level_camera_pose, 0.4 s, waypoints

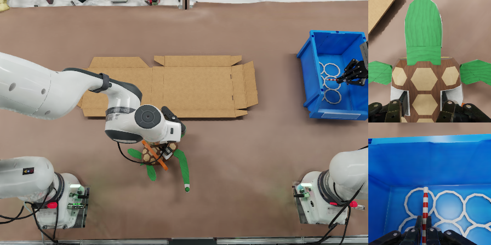R 691 932 556, -49 87 -1, 4 3 100, 7. L -99 957 259, 0 100 0, 68 0 -73, 47. Camera 1036, 0 93 36, 100 0 0
R673733389451587499504503600007 L475739315500600500568500427047

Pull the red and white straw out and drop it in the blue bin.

R673746391450587503505500600000 L475739315500600500568500427007
